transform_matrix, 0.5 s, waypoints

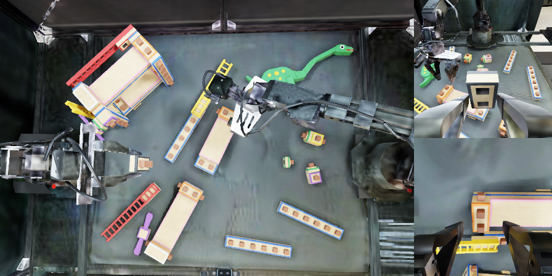R 139 -36 97, 1 29 -96, -90 43 12, 52. L 0 183 297, -1 -92 -40, -100 1 0, 30. Camera -6 5 862, 10 6 -99, 0 -100 -6
right matrix: -0.442 -0.897 0.007 0.139 -0.859 0.426 0.285 -0.036 -0.259 0.120 -0.958 0.097; gripper: 0.052
left matrix: -0.010 -1.000 -0.012 0.000 -0.397 0.015 -0.918 0.183 0.918 -0.005 -0.397 0.297; gripper: 0.030

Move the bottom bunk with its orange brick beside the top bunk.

right matrix: -0.447 -0.894 -0.001 0.143 -0.857 0.429 0.285 -0.032 -0.255 0.128 -0.958 0.099; gripper: 0.054
left matrix: -0.010 -1.000 -0.009 0.000 -0.397 0.012 -0.918 0.183 0.918 -0.006 -0.397 0.297; gripper: 0.000
